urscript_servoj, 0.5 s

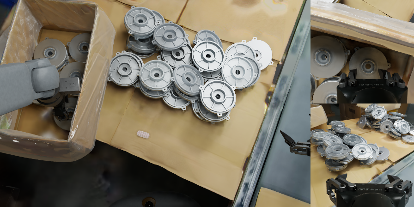R joints -109 65 85 112 15 -25 -65, 301 -467 168, 77 30 -57, 37 -93 0, 102. L joints 133 67 -48 -93 -69 21 28, 455 223 58, 0 0 -100, -100 1 0, 56. Camera 132 -30 1140, 27 -3 -96, -12 -99 0
servoj([-1.8944, 1.1272, 1.4922, 1.9624, 0.2692, -0.4433, -1.1351]) # right
rq_move(0) # right
servoj([2.3240, 1.1678, -0.8443, -1.6314, -1.2007, 0.3584, 0.4967]) # left
rq_move(115) # left

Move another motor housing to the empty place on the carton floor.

servoj([2.3962, 1.1805, -0.8537, -1.5932, -1.2024, 0.3521, 0.4633]) # left
rq_move(120) # left
